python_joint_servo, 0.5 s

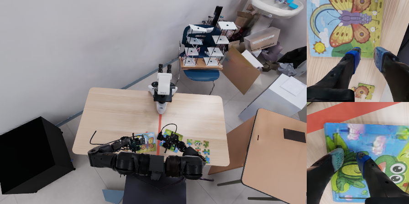R joints 17 23 -53 77 16 27 -54, 216 -57 15, 7 20 -98, 95 -30 1, 21. L joints -16 -62 64 104 -28 -25 29, 167 134 74, 9 -41 -91, -97 -23 1, 19. Camera -101 25 1319, 46 3 -89, 7 -100 1
right.servo_j([0.299, 0.404, -0.933, 1.336, 0.271, 0.471, -0.948])
right.gripper.move(0.021)
left.servo_j([-0.276, -1.082, 1.115, 1.807, -0.488, -0.432, 0.508])
left.gripper.move(0.019)

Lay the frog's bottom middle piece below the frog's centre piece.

right.servo_j([0.301, 0.407, -0.937, 1.338, 0.275, 0.468, -0.953])
right.gripper.move(0.015)
left.gripper.move(0.020)
